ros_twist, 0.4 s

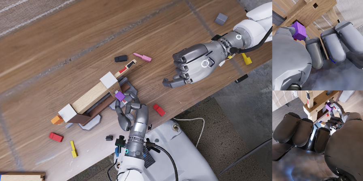R 458 -174 230, 23 48 -85, -14 -85 -52, 32, tips -23 -143 236, -19 -179 235, -4 -138 138, 19 -142 130, 32 -145 124. L 509 -10 122, 98 18 -12, 19 -98 7, 22, tips -46 151 227, -45 181 229, -18 138 131, 4 142 127, 22 145 123. Camera 386 2 768, 18 -11 -98, -54 -84 0

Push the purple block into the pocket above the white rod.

right_twist: {linear: {x: 0.000, y: 0.000, z: 0.000}, angular: {x: 0.00, y: 0.00, z: 0.00}}
right_gripper: {position: 0.035}
right_thumb: {thumb_x: 0.000, thumb_y: 0.000, thumb_z: 0.000}
right_index: {index_x: 0.000, index_y: 0.000, index_z: 0.000}
right_middle: {middle_x: 0.000, middle_y: 0.000, middle_z: 0.000}
right_ring: {ring_x: 0.000, ring_y: 0.000, ring_z: 0.000}
right_little: {little_x: 0.000, little_y: 0.000, little_z: 0.000}
left_twist: {linear: {x: 0.016, y: 0.001, z: -0.006}, angular: {x: 0.00, y: 0.03, z: -0.04}}
left_gripper: {position: 0.000}
left_thumb: {thumb_x: 0.000, thumb_y: 0.000, thumb_z: 0.000}
left_index: {index_x: 0.000, index_y: 0.000, index_z: 0.000}
left_middle: {middle_x: 0.000, middle_y: 0.000, middle_z: 0.000}
left_ring: {ring_x: 0.000, ring_y: 0.000, ring_z: 0.000}
left_little: {little_x: 0.000, little_y: 0.000, little_z: 0.000}
